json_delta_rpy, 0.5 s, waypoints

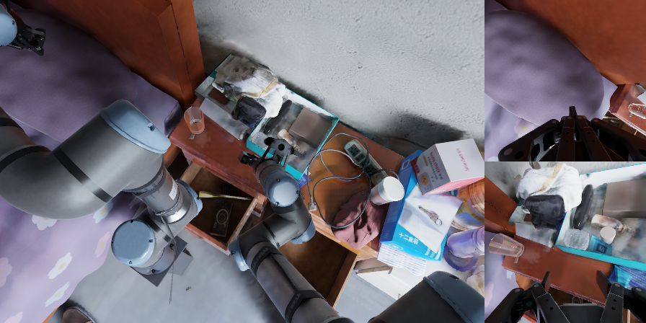R 414 167 118, 40 42 -81, 27 -90 -34, 79. L 272 806 362, 20 11 -97, 58 -81 3, 0. Camera 65 1 1072, 31 20 -93, 54 -84 0

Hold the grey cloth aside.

{"right": {"position": {"x": 125.4, "y": 16.1, "z": 0.2}, "rotation": {"roll": -3.8, "pitch": 2.7, "yaw": -7.0}, "grip": 0.89}, "left": {"position": {"x": 0.1, "y": -0.1, "z": 0.0}}}
